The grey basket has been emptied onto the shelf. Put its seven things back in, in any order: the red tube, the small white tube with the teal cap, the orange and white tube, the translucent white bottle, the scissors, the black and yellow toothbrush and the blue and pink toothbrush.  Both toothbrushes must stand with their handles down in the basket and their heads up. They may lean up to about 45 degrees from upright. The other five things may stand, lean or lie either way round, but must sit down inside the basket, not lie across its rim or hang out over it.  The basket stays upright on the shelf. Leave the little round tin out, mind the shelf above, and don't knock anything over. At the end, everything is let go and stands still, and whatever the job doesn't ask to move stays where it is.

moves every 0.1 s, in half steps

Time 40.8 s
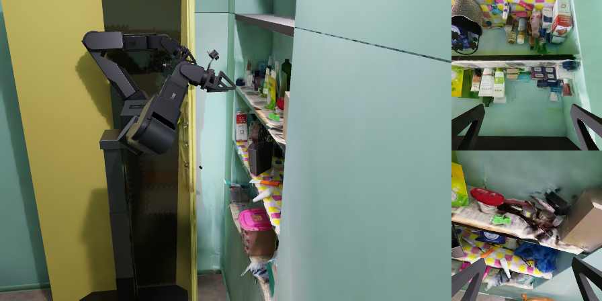C520 R504574620592537513524473407099e437592551 L462574765579560509488500599099e350545739

L504512499495498503460
L508524497489496505460
L518544499482492512460e524488530
L523566497479490517473e537482538
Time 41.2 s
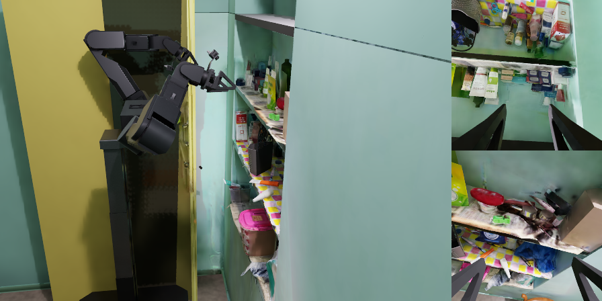C520 R504574620592537513524473407099e437592551 L464577767577563510480509598044e352544740

L530578486475494519489
L528582490473490520500
L519560493482494516500
L519560497484494516500e543488538
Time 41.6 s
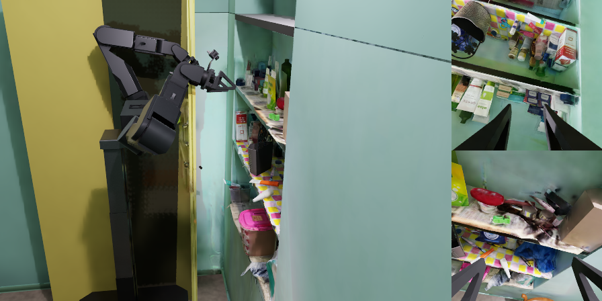C520 R504574620592537513524473407099e437592551 L469589766570571505472522593036e362539744

L523566497475488517500e552486546
L522560489480496515500
L519562495484492516500
L523564495478486515500
